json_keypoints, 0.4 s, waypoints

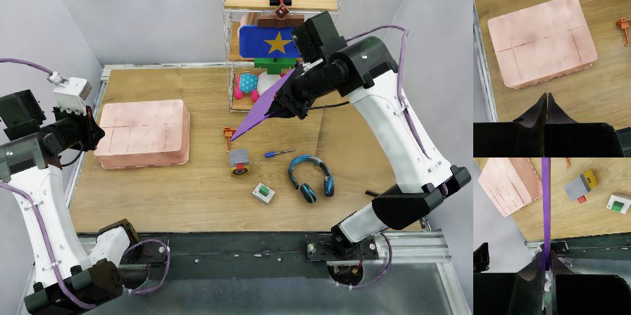R 244 -92 344, 39 39 -83, -46 -70 -55, 4. L 236 331 290, 80 -18 -57, -23 -97 -1, 0. Camera -167 -19 861, 49 2 -87, -1 -100 -2
{"right": {"points": [196.8, -139.3, 443.7, 249.4, -83.9, 350.4, 238.3, -100.9, 337.2]}, "left": {"points": [140.0, 353.4, 358.1, 233.9, 321.7, 289.6, 238.5, 341.2, 289.7]}}

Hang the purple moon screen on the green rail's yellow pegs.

{"right": {"points": [193.6, -142.0, 445.2, 246.6, -84.6, 353.5, 238.1, -98.6, 342.0]}, "left": {"points": [140.8, 353.2, 358.9, 234.2, 321.4, 289.8, 238.7, 340.9, 289.9]}}
